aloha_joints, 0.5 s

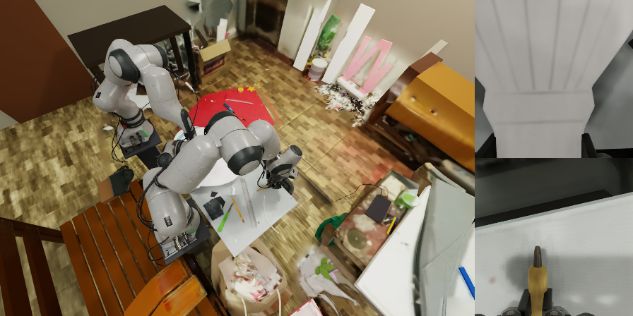R joints -4 43 0 -114 1 142 0, 506 -377 20, -27 3 -96, -12 -99 0, 14. L joints -42 38 -32 -132 65 152 -133, 98 -136 55, 12 1 -99, 5 -100 -1, 69. Camera 103 -657 1131, 27 42 -86, 85 -53 0
[-0.727, 0.666, -0.555, -2.295, 1.143, 2.649, -2.321, 0.78, -0.078, 0.759, -0.006, -1.992, 0.019, 2.474, 0.006, 0.16]

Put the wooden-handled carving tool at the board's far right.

[-0.767, 0.786, -0.483, -2.221, 1.205, 2.700, -2.366, 0.39, -0.078, 0.767, -0.007, -1.984, 0.019, 2.476, 0.006, 0.40]
